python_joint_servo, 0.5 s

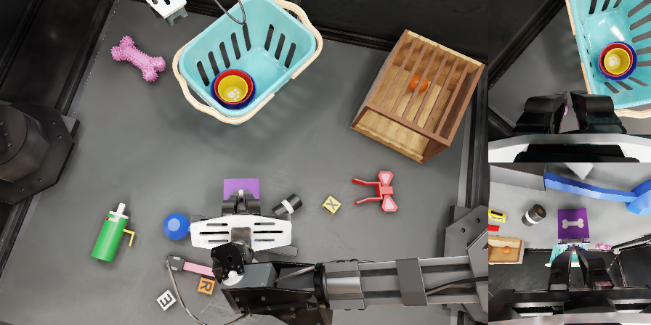R joints 18 29 -1 -46 73 -69, 4 11 92, 65 17 -74, -26 97 -1, 13. L joints 44 -3 16 2 66 0, 270 200 171, 13 -12 -98, -72 -70 -1, 14. Camera -115 -29 700, 28 8 -96, 24 -97 -1
right.servo_j([0.310, 0.503, -0.018, -0.800, 1.267, -1.202])
right.gripper.move(0.013)
left.servo_j([0.773, -0.049, 0.272, 0.033, 1.160, -0.005])
left.gripper.move(0.014)

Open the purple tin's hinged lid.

right.servo_j([0.109, 0.440, -0.128, -0.333, 1.240, -1.595])
right.gripper.move(0.000)
